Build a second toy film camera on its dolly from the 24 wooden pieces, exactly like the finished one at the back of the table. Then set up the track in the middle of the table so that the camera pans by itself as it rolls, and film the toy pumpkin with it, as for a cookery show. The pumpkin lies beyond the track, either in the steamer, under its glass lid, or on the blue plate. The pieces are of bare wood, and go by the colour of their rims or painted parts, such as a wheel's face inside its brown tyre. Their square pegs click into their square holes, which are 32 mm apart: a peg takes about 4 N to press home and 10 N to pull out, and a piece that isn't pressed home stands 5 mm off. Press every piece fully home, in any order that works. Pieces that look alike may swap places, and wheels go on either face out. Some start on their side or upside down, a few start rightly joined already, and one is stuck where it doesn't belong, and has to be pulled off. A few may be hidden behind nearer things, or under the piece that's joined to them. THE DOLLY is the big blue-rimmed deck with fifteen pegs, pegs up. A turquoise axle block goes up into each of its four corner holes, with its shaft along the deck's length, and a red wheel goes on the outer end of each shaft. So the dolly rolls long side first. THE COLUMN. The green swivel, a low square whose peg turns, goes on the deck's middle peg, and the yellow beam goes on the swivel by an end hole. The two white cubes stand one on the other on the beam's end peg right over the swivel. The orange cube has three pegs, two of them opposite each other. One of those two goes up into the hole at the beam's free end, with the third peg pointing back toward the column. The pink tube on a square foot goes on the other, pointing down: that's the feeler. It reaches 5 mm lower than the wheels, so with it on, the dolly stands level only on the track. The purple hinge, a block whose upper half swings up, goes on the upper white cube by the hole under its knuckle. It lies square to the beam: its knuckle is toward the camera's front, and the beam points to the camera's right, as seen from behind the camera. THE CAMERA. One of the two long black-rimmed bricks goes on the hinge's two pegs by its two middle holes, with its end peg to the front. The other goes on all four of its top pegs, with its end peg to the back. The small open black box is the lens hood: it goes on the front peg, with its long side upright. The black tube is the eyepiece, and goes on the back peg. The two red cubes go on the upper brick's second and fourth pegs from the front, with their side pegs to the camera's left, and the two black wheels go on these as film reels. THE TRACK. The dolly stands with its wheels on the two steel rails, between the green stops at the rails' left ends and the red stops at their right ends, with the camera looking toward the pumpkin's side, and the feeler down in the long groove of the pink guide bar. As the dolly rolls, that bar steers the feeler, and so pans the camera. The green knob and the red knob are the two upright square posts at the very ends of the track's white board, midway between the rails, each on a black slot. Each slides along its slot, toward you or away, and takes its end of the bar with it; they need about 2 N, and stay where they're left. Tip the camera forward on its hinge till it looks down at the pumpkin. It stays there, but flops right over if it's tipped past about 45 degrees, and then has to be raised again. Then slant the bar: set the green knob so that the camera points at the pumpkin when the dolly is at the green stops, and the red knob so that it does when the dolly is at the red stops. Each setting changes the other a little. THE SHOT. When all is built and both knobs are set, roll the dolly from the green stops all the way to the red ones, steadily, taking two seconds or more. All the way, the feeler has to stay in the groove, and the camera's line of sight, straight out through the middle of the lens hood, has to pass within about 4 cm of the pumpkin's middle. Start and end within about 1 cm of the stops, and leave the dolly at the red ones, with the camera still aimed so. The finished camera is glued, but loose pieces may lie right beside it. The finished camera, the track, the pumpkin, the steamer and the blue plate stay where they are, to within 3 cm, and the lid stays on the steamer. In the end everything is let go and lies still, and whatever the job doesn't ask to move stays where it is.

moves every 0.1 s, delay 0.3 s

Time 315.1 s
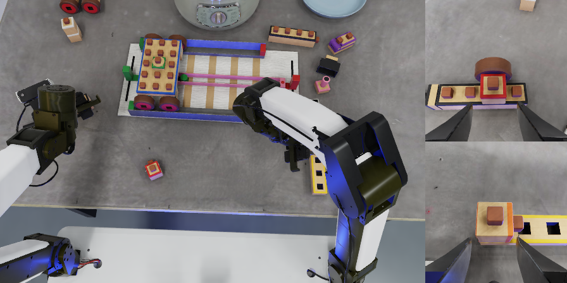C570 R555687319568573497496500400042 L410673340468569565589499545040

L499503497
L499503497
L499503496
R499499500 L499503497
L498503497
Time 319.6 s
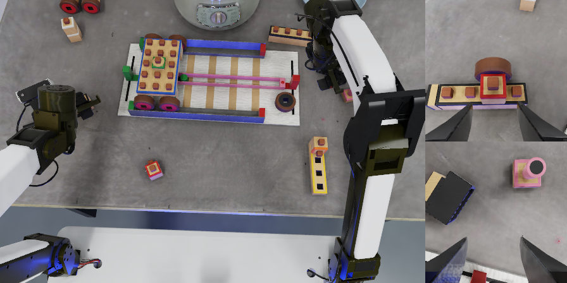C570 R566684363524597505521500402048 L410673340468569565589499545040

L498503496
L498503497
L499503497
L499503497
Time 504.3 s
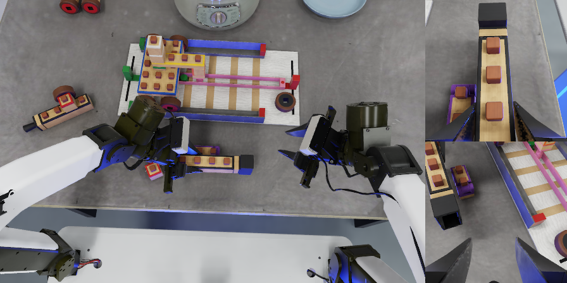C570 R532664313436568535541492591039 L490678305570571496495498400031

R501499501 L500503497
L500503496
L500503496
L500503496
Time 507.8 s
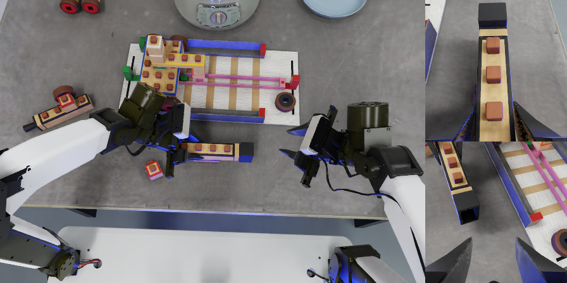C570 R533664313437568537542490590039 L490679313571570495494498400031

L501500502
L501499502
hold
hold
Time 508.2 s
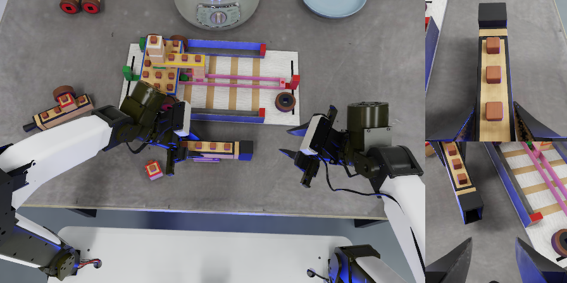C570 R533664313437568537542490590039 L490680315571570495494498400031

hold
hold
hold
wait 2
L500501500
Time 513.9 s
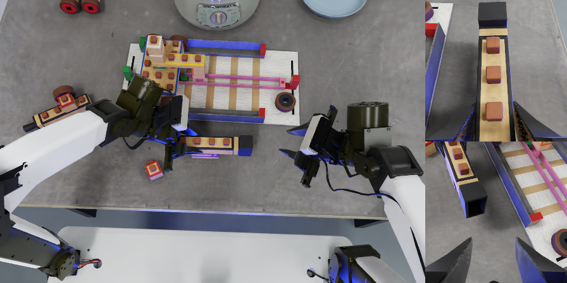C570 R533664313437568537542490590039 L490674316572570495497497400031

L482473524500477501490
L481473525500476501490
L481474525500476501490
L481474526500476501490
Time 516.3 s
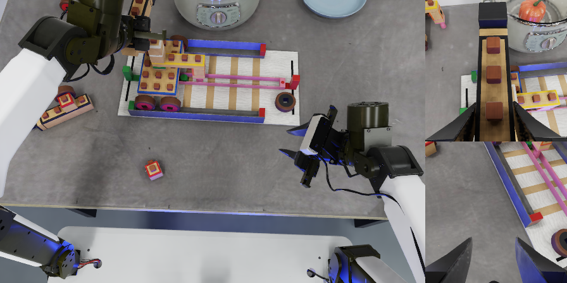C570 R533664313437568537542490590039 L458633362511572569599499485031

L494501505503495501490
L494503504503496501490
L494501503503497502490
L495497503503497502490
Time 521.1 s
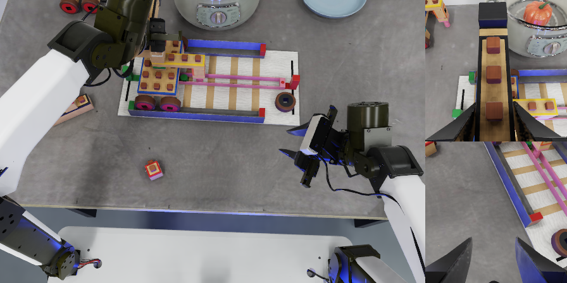C570 R533664313437568537542490590039 L463637364504570571600501493031

hold
L501502500
L502503500
L501503500
L500503500
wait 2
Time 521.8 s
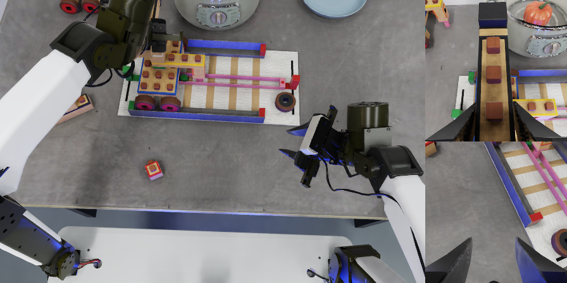C570 R533664313437568537542490590039 L464637364504570571600501494031

hold
hold
hold
hold
L500501500499500499490
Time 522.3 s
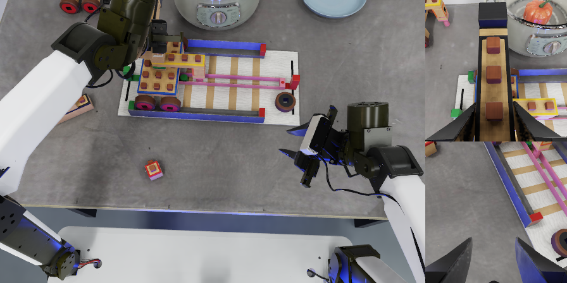C570 R533664313437568537542490590039 L464638364504570571600501494031

hold
L501503499
L500503498499501500490
L501504498
L500504498
L500503497499501500490
L500502497
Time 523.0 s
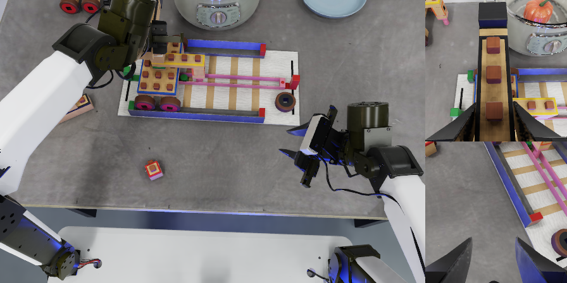C570 R533664313437568537542490590039 L464639363504571570600501494031

L500503497
L500503497
L501503496
L501503496
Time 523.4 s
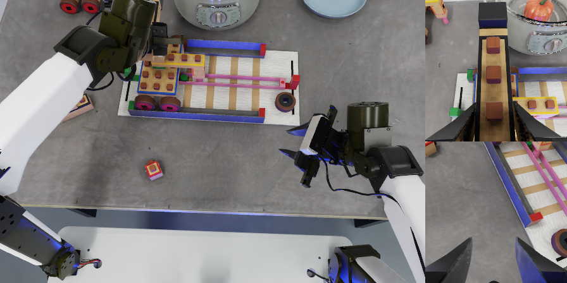C570 R533664313437568537542490590039 L464639363504571571600500494031

L500503498
L501503499
L499502499
L498502499
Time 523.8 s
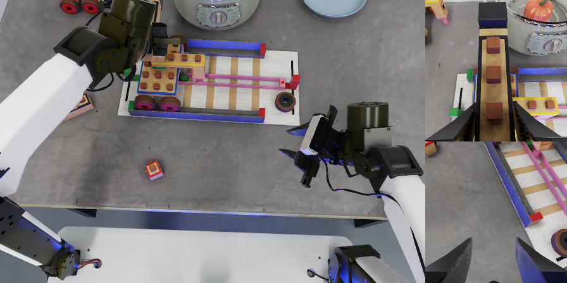C570 R533664313437568537542490590039 L464639363504570571600500494031

L498503498
L498503496
L499502495
L500503494
L501503495497501501490
L502503495497501501490
L502503497
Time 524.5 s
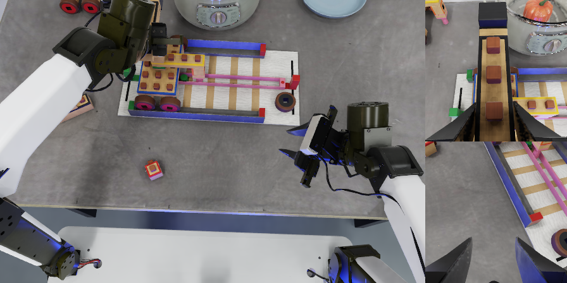C570 R533664313437568537542490590039 L464639363505570571600500494031

L502503499
L500503499
L500503500
L499503498
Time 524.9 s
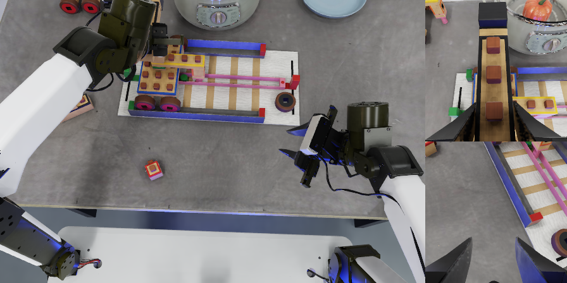C570 R533664313437568537542490590039 L464639363505571571600500494031

L499503497
L500504496
L500506495497501501490
L500509495496502501490
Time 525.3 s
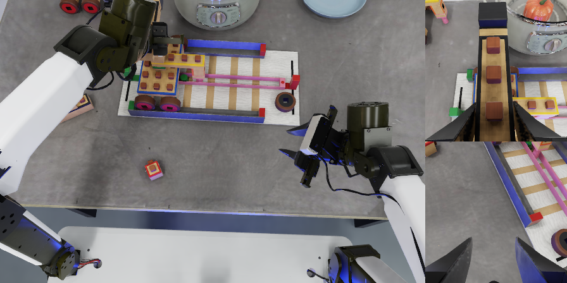C570 R533664313437568537542490590039 L464639364504571570600500494031

L500511494495502501490
L500512493495502501490
L500514493494502502490
L500517492493502502490
L500517491493502502490
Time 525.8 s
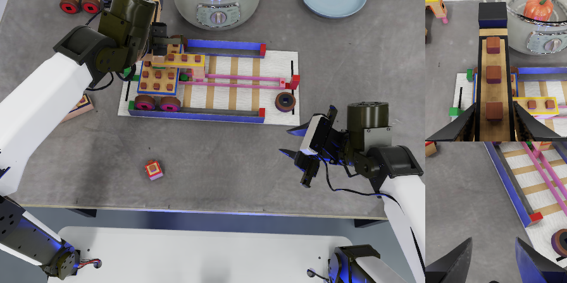C570 R533664313437568537542490590039 L464640363504571570600500494031

L500520491492502503490
L499522490491502503490
L499521490491502503490
L499522489491503503490
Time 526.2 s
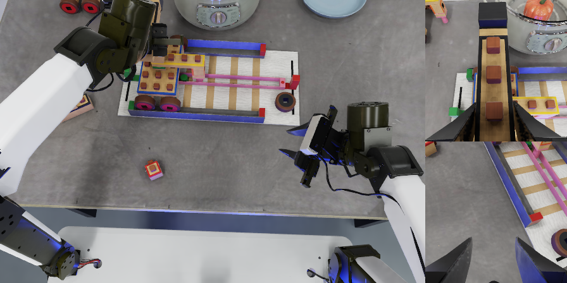C570 R533664313437568537542490590039 L464640363504571570600500494031

L499525488490503503490
L499526488489503503490
L499528487488503504490
L499531486487503504490
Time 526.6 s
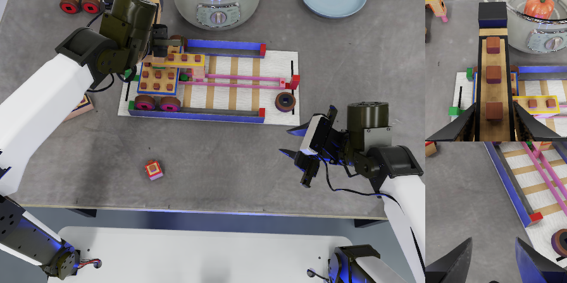C570 R533664313437568537542490590039 L464641363504571570600500494031

L499532485487503504490
L499534484486504504490
L499537483485504505490
L500500500500500500490
L500500500
L500506498
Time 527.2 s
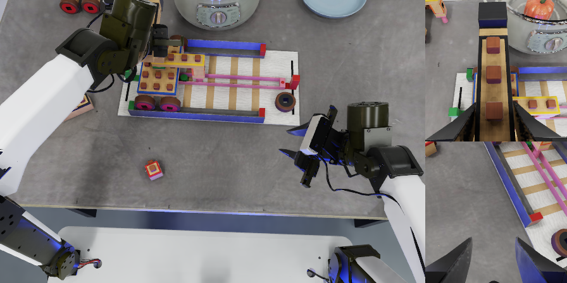C570 R533664313437568537542490590039 L464641364504571571600500494031

L500505498
L500505499
L500506499
L500511496496501501490
L500516494494501502490
L499521492492502502490
L499526490490502503490
L499531488489502504490
L498535487489502506490
L498540485486503507490
L498544483482503509490
L497542483480503508490
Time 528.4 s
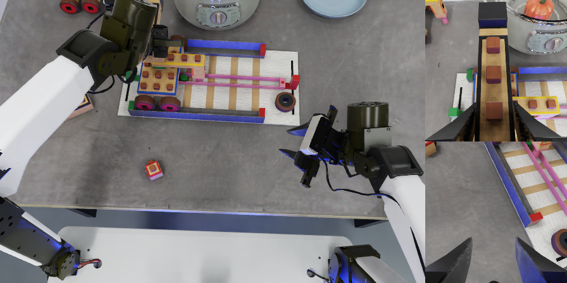C570 R533664313437568537542490590039 L464641363504570571600501494031

L496540482480503506490
L495540482480503503490
L495540481481504501490
L496541480483504501490
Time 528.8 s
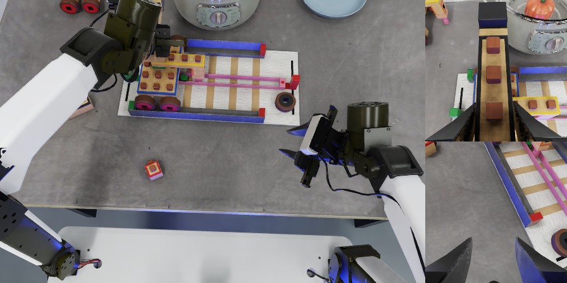C570 R533664313437568537542490590039 L464641364502571571600503494031

L498543480485504500490
L499543481486504502490
L500542482487504503490
L500542483487503505490
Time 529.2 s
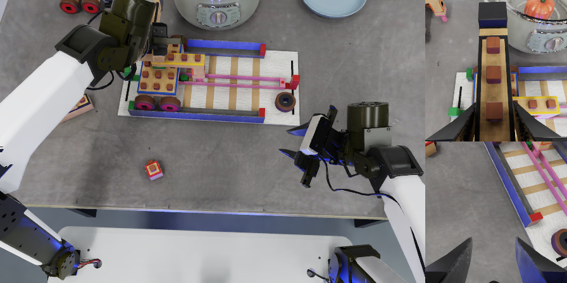C570 R533664313437568537542490590039 L463641364505571570600499494031

L500542483487503507490
L499542483485503508490
L498541484484502509490
L498540484482502508490
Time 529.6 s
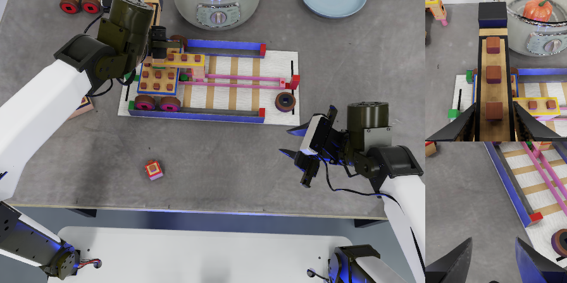C570 R533664313437568537542490590039 L463641363505569572600499493031

L497540484480503507490
L496536485482503504490
L496531486485503502490
L497527488489502501490
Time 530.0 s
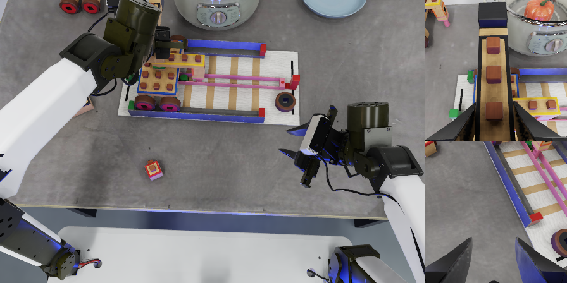C570 R533664313437568537542490590039 L464641363503569572600503494031

L497525490491502501490
L498520492493502501490
L499516495494502501490
L500512497495501501490
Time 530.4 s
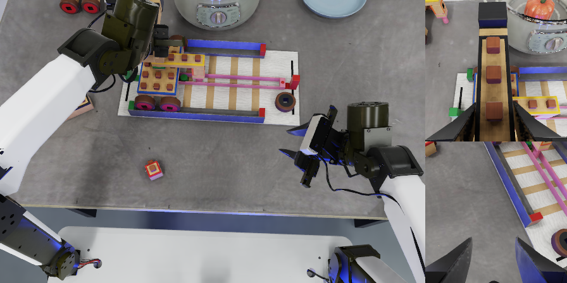C570 R533664313437568537542490590039 L464641364504570571600501494031

L500508498497501501490
L500508498497501501490
L500509498496501501490
L500509498496501501490
L500509498496501501490
L500509498497501501490
L500510497497501501490
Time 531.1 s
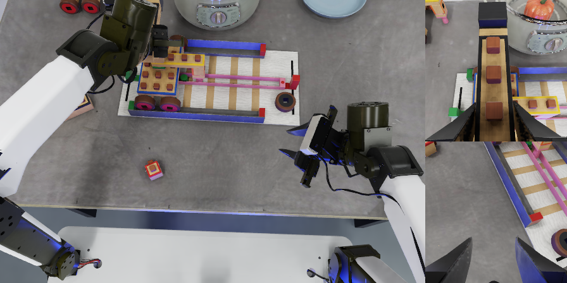C570 R533664313437568537542490590039 L464641363504570571600500494031

L500509498497501501490
L500509498497501501490
L500509498496501501490
L500509498496501501490
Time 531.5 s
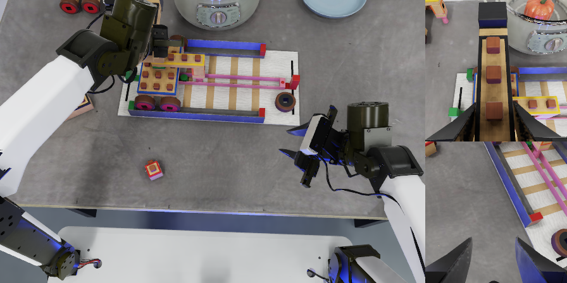C570 R533664313437568537542490590039 L464641363504570571600500494031

L500509498497501501490
L500509497497501501490
L500509498497501501490
L500509498497501501490
L500509498497501501490
L500509498497501501490
L500509498497501501490
L500509498497501501490
R497500499 L500509498497501501514
R494501499499502500500 L500509498497501501514
R488504497499504500500 L500509498497501501511
R484505496499506500500 L501501498
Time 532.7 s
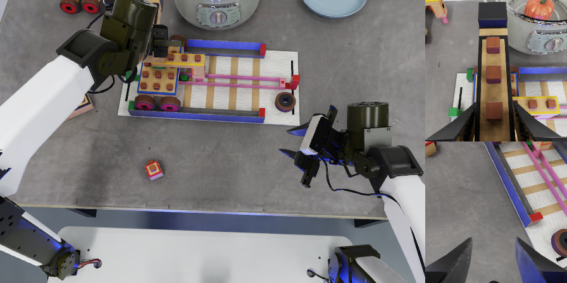C570 R533664313437568537542490590039 L464641363504570571600500494032

R478506496499509501500 L501496498
R474506496499511501500 L500495498
R471506496499513501500 L500490497
R471506496499514502500 L501485495502500499500
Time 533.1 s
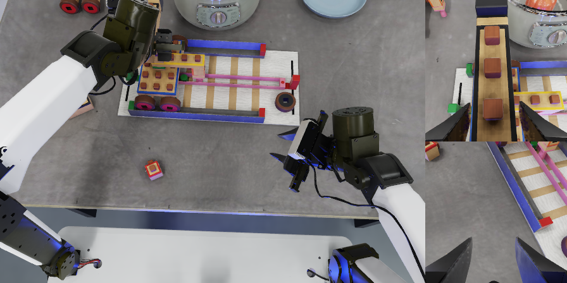C570 R527665311438569538545491589039 L464644363503573569600502493044

R470506496499514502510 L501480490503500498500
R469506496499514502510 L501477487503499499500
R469507496499515502505 L498477483
R469506497499515502500 L497478481501500500500
